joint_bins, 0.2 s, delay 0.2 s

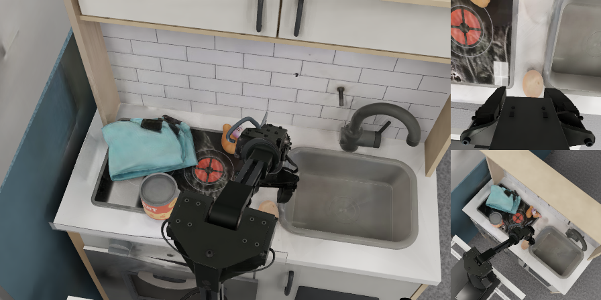R joints -11 1 33 3 57 -17, 254 -45 141, -1 2 -100, 6 -100 -2, 49. Camera -196 -37 951, 54 7 -84, 12 -99 0

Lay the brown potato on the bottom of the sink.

125 128 131 128 125 125 255
